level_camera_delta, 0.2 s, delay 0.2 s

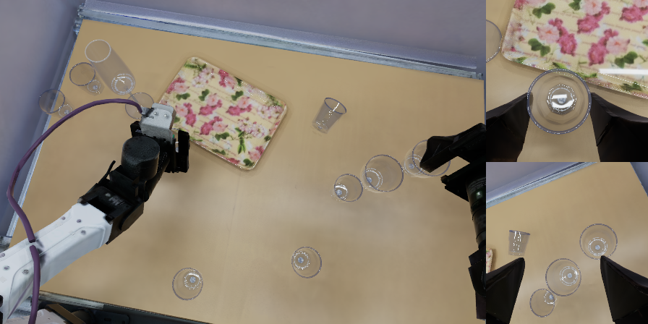R 359 497 142, 31 44 84, 88 20 -43, 83. L -161 690 221, 19 54 82, 97 0 -23, 63. Camera 757, 0 97 24, 100 0 0

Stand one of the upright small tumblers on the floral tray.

R500500500 L500421511499499501482
